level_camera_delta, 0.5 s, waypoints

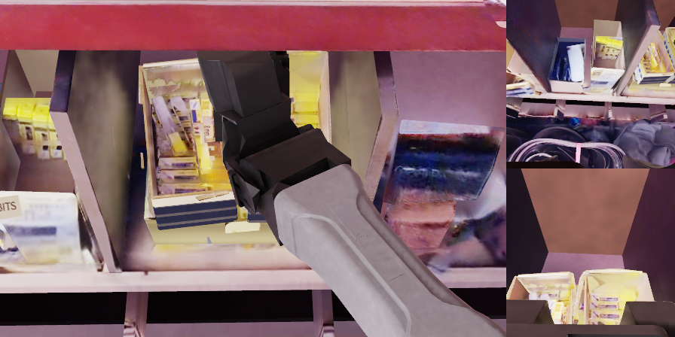R 1 647 493, -4 46 89, 100 -1 5, 22. L -258 516 163, -5 69 72, 100 0 7, 73. Camera 829, 1 84 54, 100 -1 0

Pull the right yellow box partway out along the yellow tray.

R499526502495498500495 L500500500500500500501
